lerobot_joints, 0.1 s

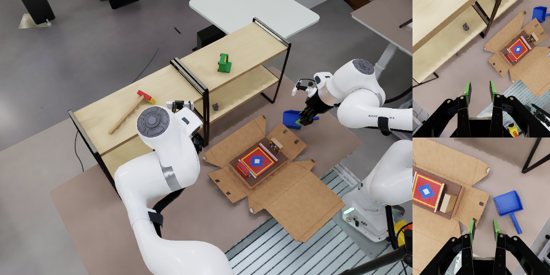R joints 15 -46 -12 -163 -2 136 -19, 375 -355 146, 31 18 -93, 44 -90 -2, 43. L joints -13 -27 -8 -123 -15 114 20, 432 170 334, 22 -28 -93, -62 -78 9, 44. Camera 9 392 1150, 44 -32 -84, -60 -80 0
{"right_j1.pos": 15.1, "right_j2.pos": -46.1, "right_j3.pos": -11.8, "right_j4.pos": -163.2, "right_j5.pos": -1.8, "right_j6.pos": 135.9, "right_j7.pos": -19.1, "right_grip.pos": 50, "left_j1.pos": -13.4, "left_j2.pos": -26.6, "left_j3.pos": -8.4, "left_j4.pos": -123.1, "left_j5.pos": -15.2, "left_j6.pos": 114.1, "left_j7.pos": 19.9, "left_grip.pos": 51}

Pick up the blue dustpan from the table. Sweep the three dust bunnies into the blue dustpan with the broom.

{"right_j1.pos": 15.0, "right_j2.pos": -47.4, "right_j3.pos": -19.2, "right_j4.pos": -163.5, "right_j5.pos": -3.5, "right_j6.pos": 135.8, "right_j7.pos": -30.5, "right_grip.pos": 50, "left_j1.pos": -14.5, "left_j2.pos": -25.5, "left_j3.pos": -0.4, "left_j4.pos": -118.6, "left_j5.pos": -18.0, "left_j6.pos": 110.5, "left_j7.pos": 35.2, "left_grip.pos": 50}
